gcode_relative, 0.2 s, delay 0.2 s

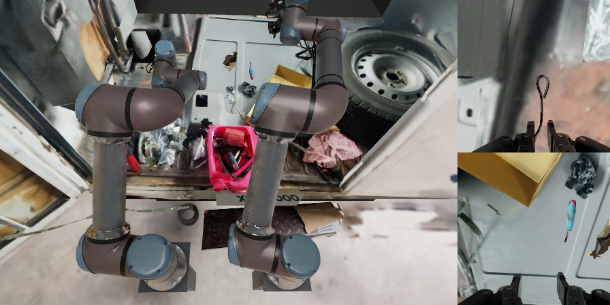R 938 -247 253, 53 0 -85, 0 100 0, 44. L 854 268 17, 34 7 -94, -22 98 0, 17. Camera -118 11 930, 53 -2 -85, -1 -100 2

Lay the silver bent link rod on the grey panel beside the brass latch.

T1 G91 G1 X0.0 Y0.0 Z0.0 A0.0 B0.0 C0.0 S44.4
T2 G91 G1 X0.0 Y0.4 Z0.1 A0.0 B0.0 C0.0 S0.3
